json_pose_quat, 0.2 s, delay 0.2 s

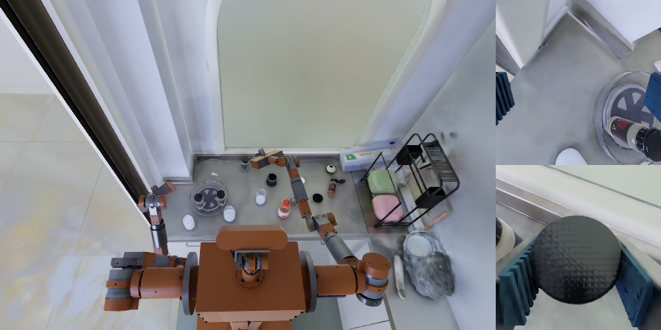R 745 -85 88, 62 31 -72, 45 -89 0, 41. L 467 385 167, 56 -1 -83, 51 -79 35, 88. Camera -171 28 1332, 57 -3 -82, -2 -100 3
{"right": {"position": [0.745, -0.085, 0.088], "rotation": [0.088, -0.901, -0.214, -0.366], "gripper": 0.041}, "left": {"position": [0.467, 0.385, 0.167], "rotation": [0.098, 0.906, 0.308, 0.274], "gripper": 0.088}}

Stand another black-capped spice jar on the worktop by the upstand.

{"right": {"position": [0.744, -0.085, 0.082], "gripper": 0.061}}
